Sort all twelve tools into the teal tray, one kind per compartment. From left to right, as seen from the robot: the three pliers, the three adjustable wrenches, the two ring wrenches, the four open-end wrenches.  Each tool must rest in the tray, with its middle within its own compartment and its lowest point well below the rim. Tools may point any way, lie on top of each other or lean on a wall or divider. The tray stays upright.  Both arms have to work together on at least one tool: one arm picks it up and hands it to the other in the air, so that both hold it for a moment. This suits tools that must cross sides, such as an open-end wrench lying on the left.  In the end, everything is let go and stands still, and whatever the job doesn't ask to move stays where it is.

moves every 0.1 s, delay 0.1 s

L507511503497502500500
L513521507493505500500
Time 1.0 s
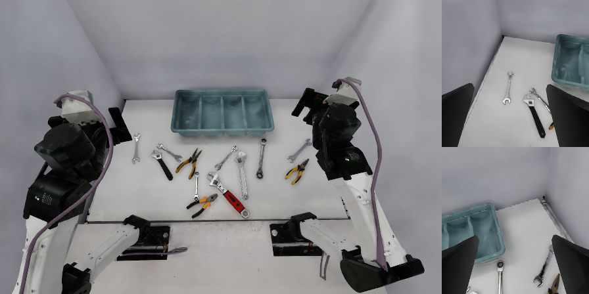C558 R581614362524508597596510475093 L421607337472514595596506528092

L520533511489507500500
L525538513488509500500
L527539512488509499500
L529539511488510498500
L529537511488510498500
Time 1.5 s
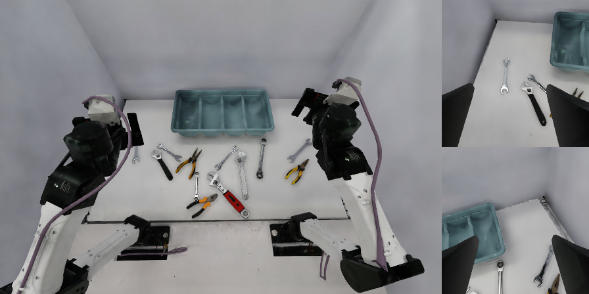C558 R581614362524508597596510475093 L428621341478528593597512519092

L529537511489510497500
L530539511488511497500
L531539511488511497500
L532536510489511497500
L532536511489511497500
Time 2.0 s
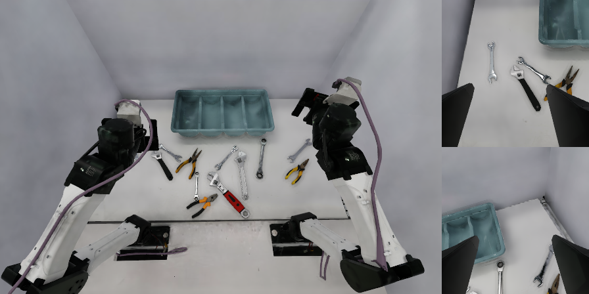C558 R581614362524508597596510475093 L437637346487544589599516507092

L532537511489511496500
L532535512489511496500
L533532512490511495500
L534531513491511495500
L534532513491511495500
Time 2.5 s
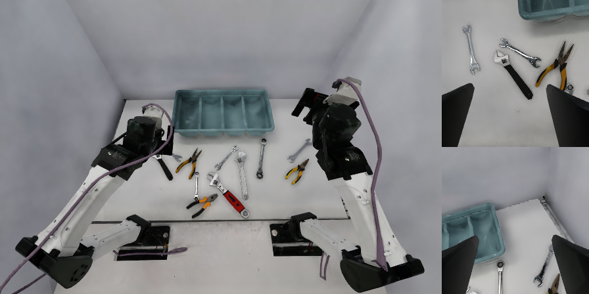C558 R581614362524508597596510475093 L445652349494560580598517494092

L534532513491511495500
L535532514491511495500
L535531513491511495500
L535532513491511495500
L535532513490511496500
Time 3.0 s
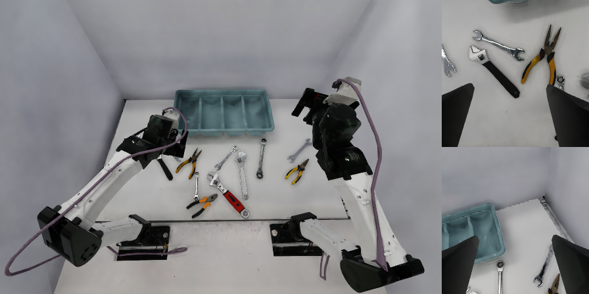C558 R581614362524508597596510475093 L455669354504574568597513481092

L534532513491511496500
L534532513490512496500
L534529514491512496500
L534526514492512495500
L528511513497510495500
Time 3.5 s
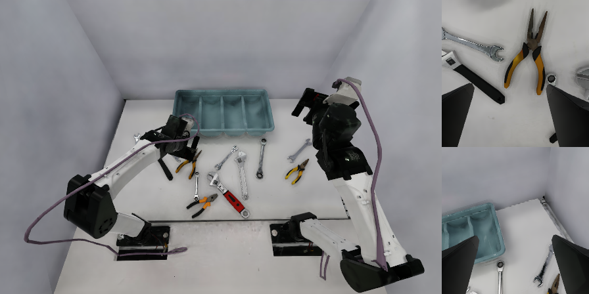C558 R581614362524508597596510475093 L463687357508586551595509470092

L525506512499509494500
L521502511501509494500
L520505512500509495500
L518507511499508496500
L516505510500507496500
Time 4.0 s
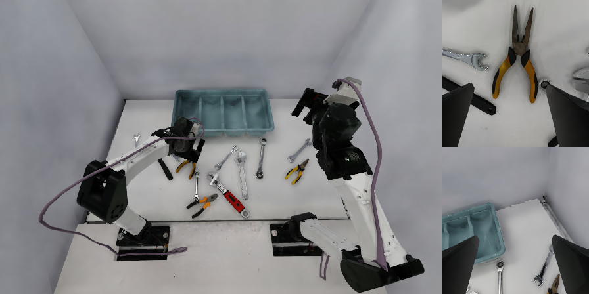C558 R581614362524508597596510475093 L467695358513589543593504463092

L514497510501506496500
L513494510503505495500
L512494510502505496500
L510497509502504496500
L509500508501504496500
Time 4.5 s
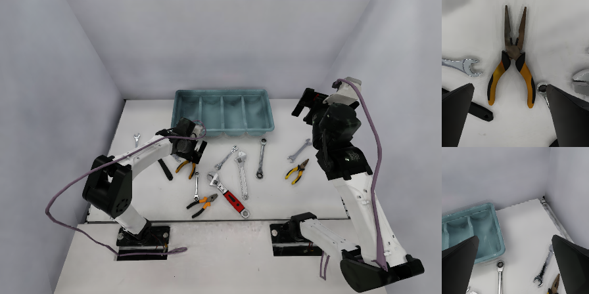C558 R581614362524508597596510475093 L469698358515590541592503460092

L509500508501504496500
L509498508502504496500
L509497506502504497500
L508495506502503497500
L507494505502503497500
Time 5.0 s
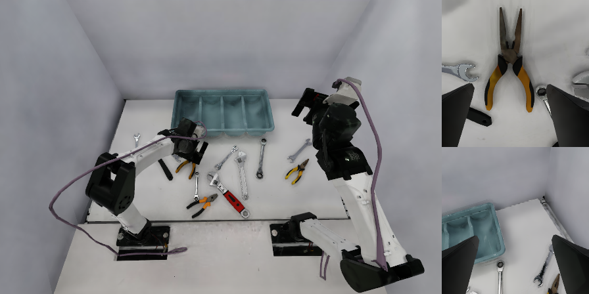C558 R581614362524508597596510475093 L470700358516591539591502458092

L506494505502503497500
L506494505502503497500
L507494505502503497500
L506494505502503497500
L506494505502502497500
L506494505502502497500
L506494505502502497500
L506494505502502497500
L506494505502502497500
L506494505502502497500
L505494504502502498500
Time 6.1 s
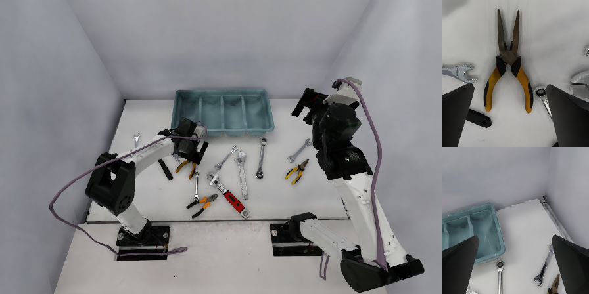C558 R581614362524508597596510475093 L471700359518590539590501457092

L503495504
L502495504
L502495504
L502495503
L502495503
L502495504
L502495504
L502495503
L502495504
L502495503
L502495504
L501504505
L500513506501499499500
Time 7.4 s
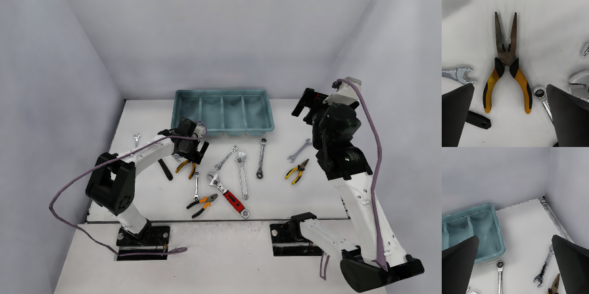C558 R581614362524508597596510475093 L471700359519590540590500456092

L499522505
L498530502
L497533498
L499530499
L500519500
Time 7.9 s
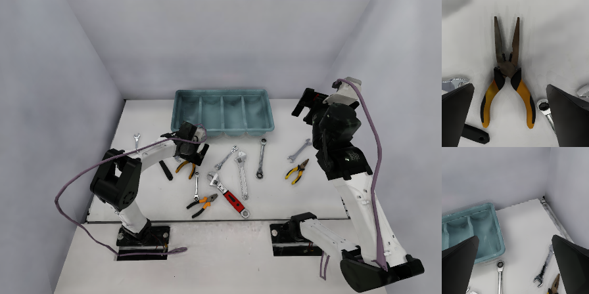C558 R581614362524508597596510475093 L471709360519590540590500457092

L500516501
L499515500
L498517498
L498515496
L498510496
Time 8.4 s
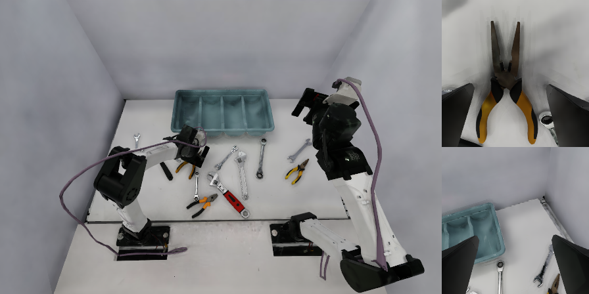C558 R581614362524508597596510475093 L472712362521588542590499457092

L497511494
L496511493497500502500
L495511493497500502500
L495511492497500502500
L495511492497500502500
L495511492497500502500
L495511492497500502460
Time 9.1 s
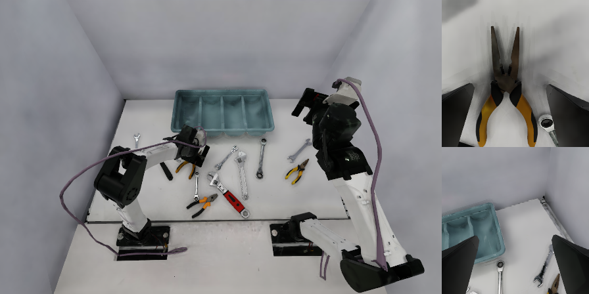C558 R581614362524508597596510475093 L472712362521588543590499457092

L495511492497500502460
L495511491497499503460
L494511490496499503460
L494511490496499503460
L493511489495499503462
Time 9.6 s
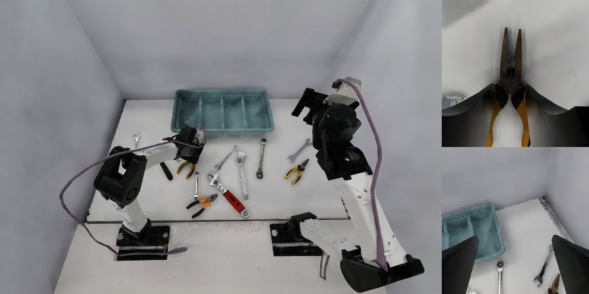C558 R581614362524508597596510475093 L472712363522587544590499457036

L493511490495499503465
L493511490495499503465
L493511490495499503465
L494503489496499504490
L494496489496499503490
L494496489495499503490
L493496490495499503490
L493496490495499503490
L494496490496499503490
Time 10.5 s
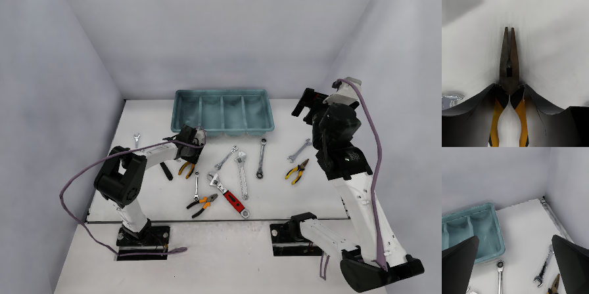C558 R581614362524508597596510475093 L472712363522588543590499456036

L495496491496499503490
L495496491497499503490
L495496492497499503490
L495496492497499503490
L494496492497499503490
L494496492497499503490
L494496493497499503490
L494496492497499503490
L494496493497499503490
L494496492497499503490
R490507497498499500460 L495482494498499502490
R480515494496498500460 L495469495
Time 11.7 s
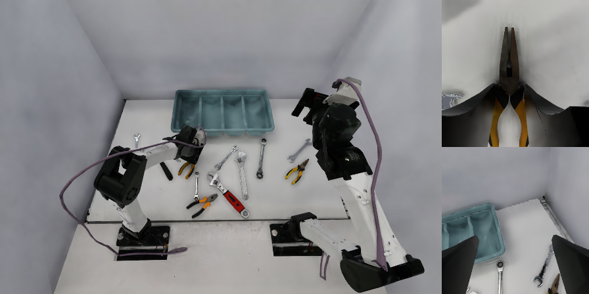C558 R581614362524508597596510475082 L472712362521588542590499456036

R471522491494498500460 L496454497500498501490
R469526488492499500483 L500440503504498500490
R472526487492501500488 L502430507507498498490
R486518490495504501500 L501443506506497499490
R487521491494504501500 L498447503506496499490
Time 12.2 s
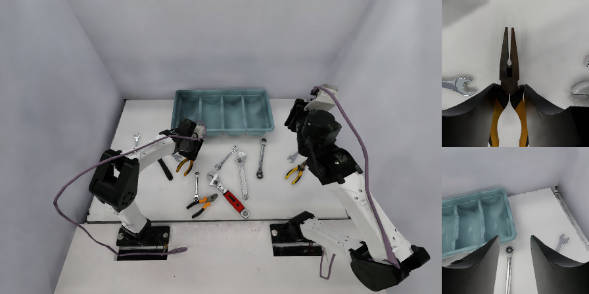C558 R567621359516514598598507483039 L472700362521589541590499456036

R484524492493504501500 L496449499505494500490
R475528490492503500500 L497442499506493499490
R479525493493502500500 L499444502508493498490
R481527492493504499500 L499444511510492497490
R481527491493504500500 L498448518511491497490
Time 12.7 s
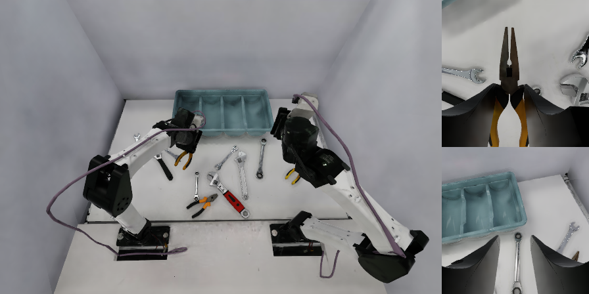C558 R557629356514521597599505485039 L472686364520586546592500460036

R475529489492503500500 L497449524511490497490
R470532488491502499500 L495456535512489497490
R472532488491503499500 L493467541511488497490
R473528488492503500500 L491478546510488498490
R473523488493503501500 L490483549510488498490
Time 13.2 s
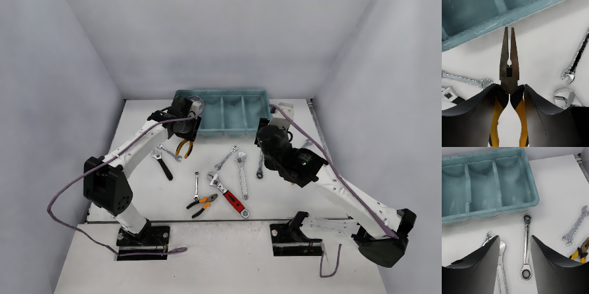C558 R542641351510533594599501489039 L472675375519581555594501467036

R473519488494504501500 L493478553513488497490
R473516489495503502500 L495472554515489496490
R472517489495503501500 L496469557516489496490
R473518489495503501500 L495468557517489496490
R472517490495503501500 L495469557516488496490
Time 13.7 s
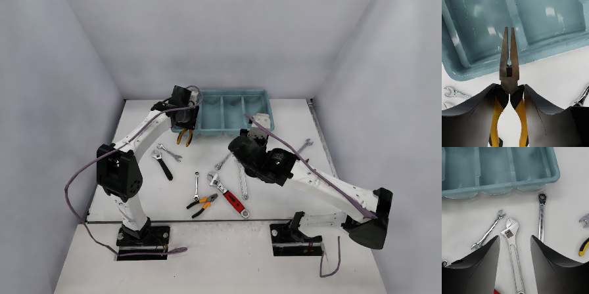C558 R530651347508542590600500491039 L470675390515577562597502475036

R471517490495503501500 L494470556516488496490
R471518490495503501500 L493469556516488495490
R470517489495502501500 L493468555516488495490
R469519488495501501500 L492471555515488495490
R468520488494500501500 L493474555515488496490
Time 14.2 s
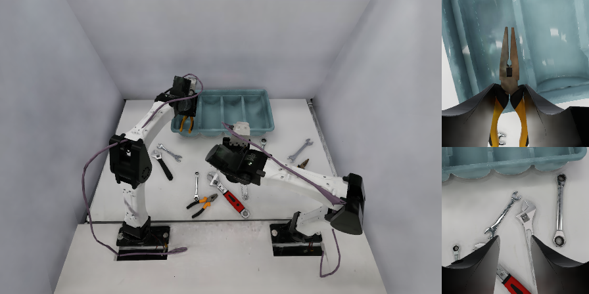C558 R515662343507550586600499493039 L468673410510570571599502485036

R467520488494500501500 L493478553514489496490
R466521488493500501500 L494493543510490497490
R465521487493499501500 L494503535507491497490
R466521487492499501500 L494510528504493497490
R466521487492499500500 L496514524502494497490
